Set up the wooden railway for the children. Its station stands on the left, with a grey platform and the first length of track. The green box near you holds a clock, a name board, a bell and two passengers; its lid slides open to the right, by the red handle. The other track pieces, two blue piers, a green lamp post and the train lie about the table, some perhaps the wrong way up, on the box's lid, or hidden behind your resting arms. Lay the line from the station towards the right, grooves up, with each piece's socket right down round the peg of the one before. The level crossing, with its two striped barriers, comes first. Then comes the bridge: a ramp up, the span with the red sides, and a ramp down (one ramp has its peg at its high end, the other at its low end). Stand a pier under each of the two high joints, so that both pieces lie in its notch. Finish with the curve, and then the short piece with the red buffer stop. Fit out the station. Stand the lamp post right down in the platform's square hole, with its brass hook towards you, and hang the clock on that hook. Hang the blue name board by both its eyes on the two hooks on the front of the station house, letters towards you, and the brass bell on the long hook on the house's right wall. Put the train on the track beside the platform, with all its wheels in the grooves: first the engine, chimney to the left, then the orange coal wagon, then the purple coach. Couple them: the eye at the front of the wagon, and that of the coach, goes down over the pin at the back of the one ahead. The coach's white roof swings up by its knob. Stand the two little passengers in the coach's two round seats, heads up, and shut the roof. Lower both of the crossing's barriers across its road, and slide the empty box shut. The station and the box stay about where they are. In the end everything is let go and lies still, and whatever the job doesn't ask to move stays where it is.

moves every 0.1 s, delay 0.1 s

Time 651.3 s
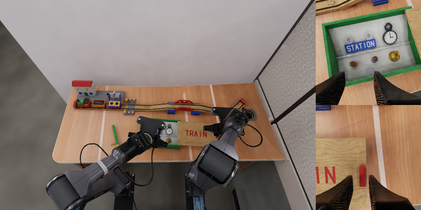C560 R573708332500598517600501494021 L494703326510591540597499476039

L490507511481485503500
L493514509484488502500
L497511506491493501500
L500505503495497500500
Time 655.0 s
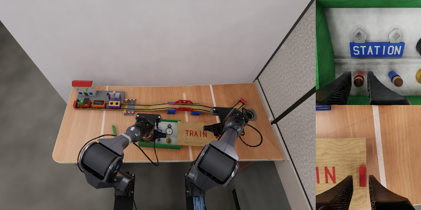C560 R573708332500598517600501494021 L491722333502598519600499495021

L500500500500500500495
L500499500500500500495
L500499500500500500495
L500500500500500500495
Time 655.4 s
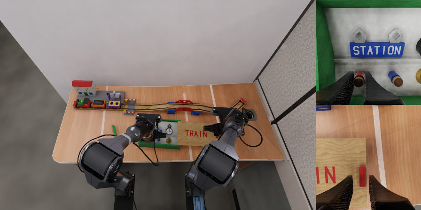C560 R573708332500598517600501494021 L491722333502598519600499495014

L500500500500500500495
L500500500500500500495
L500500500500500500495
L500500500500500500507
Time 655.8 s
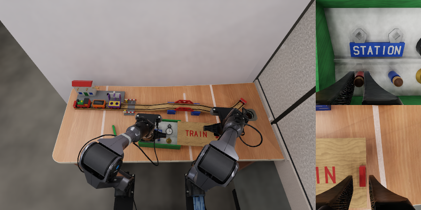C560 R573708332500598517600501494021 L491722333502598519600499495013

hold
hold
hold
L499482500
L499464500
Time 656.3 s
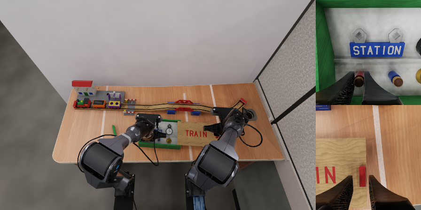C560 R573708332500598517600501494021 L491721333502598519600499495013

L488453510
L477450519
L464464530499499501500
L457477537
